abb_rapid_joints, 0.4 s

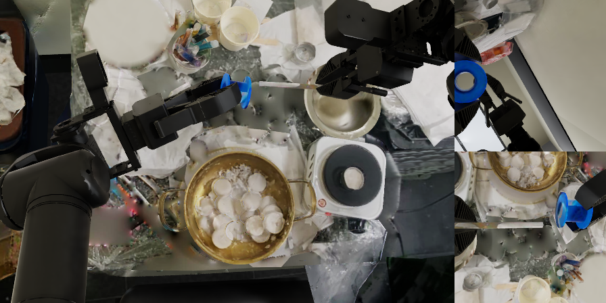R joints -42 -36 66 -105 8 57 64, 401 -92 179, -4 29 -96, 100 -4 -5, 7. L joints -7 11 -6 -57 37 25 -76, 390 58 181, 36 -92 17, -51 -4 86, 47. Camera 160 190 877, 19 -17 -97, -3 -99 17
T_ROB_R: MoveAbsJ [-42.3,-36.0,66.4,-104.5,8.2,57.4,64.3], vmax, fine, tool0;
T_ROB_R: g_MoveTo 7.1;
T_ROB_L: MoveAbsJ [-6.9,10.8,-6.3,-57.5,37.2,24.7,-75.9], vmax, fine, tool0;
T_ROB_L: g_MoveTo 46.8;

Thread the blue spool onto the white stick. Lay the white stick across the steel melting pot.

T_ROB_R: MoveAbsJ [-42.8,-37.3,66.0,-107.1,8.0,58.7,65.4], vmax, fine, tool0;
T_ROB_R: g_MoveTo 0.0;
T_ROB_L: MoveAbsJ [-8.8,11.0,-10.4,-53.3,44.0,22.3,-75.2], vmax, fine, tool0;
T_ROB_L: g_MoveTo 1.5;
